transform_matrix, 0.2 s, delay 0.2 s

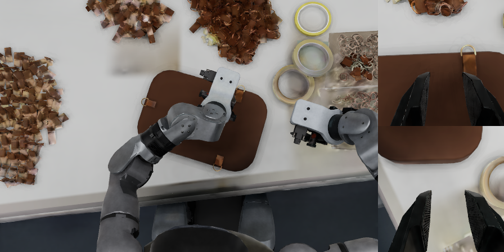R 262 -183 114, 15 50 -85, 95 -31 -1, 32. L 343 -29 73, 54 -19 -82, -35 -94 -1, 32. Camera 151 -13 872, 14 8 -99, 2 -100 -8
right matrix: 0.265 0.952 0.153 0.262 0.813 -0.306 0.496 -0.183 0.519 -0.007 -0.855 0.114; gripper: 0.032
left matrix: 0.770 -0.345 0.536 0.343 -0.291 -0.938 -0.187 -0.029 0.568 -0.012 -0.823 0.073; gripper: 0.032

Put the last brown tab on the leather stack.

right matrix: 0.265 0.952 0.154 0.262 0.813 -0.306 0.496 -0.183 0.519 -0.006 -0.855 0.114; gripper: 0.033
left matrix: 0.702 -0.529 0.476 0.321 -0.436 -0.848 -0.300 0.021 0.563 0.003 -0.827 0.098; gripper: 0.033
